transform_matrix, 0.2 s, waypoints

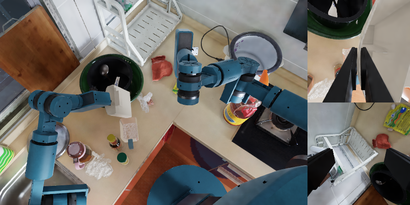R 566 -221 402, 58 -42 -70, -57 41 -72, 72. L 584 107 273, 3 -53 -85, -46 -76 45, 4. Camera 207 139 1074, 32 -22 -92, -56 -83 0
right matrix: -0.584 -0.566 0.582 0.566 -0.812 0.407 -0.419 -0.221 0.001 -0.717 -0.697 0.402; gripper: 0.072
left matrix: 0.886 -0.462 0.031 0.584 -0.378 -0.762 -0.526 0.107 0.267 0.455 -0.850 0.273; gripper: 0.004

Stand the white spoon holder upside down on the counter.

right matrix: -0.584 -0.567 0.581 0.566 -0.812 0.406 -0.419 -0.221 0.001 -0.717 -0.697 0.402
left matrix: 0.891 -0.455 0.003 0.576 -0.359 -0.707 -0.609 0.068 0.279 0.542 -0.793 0.292; gripper: 0.000
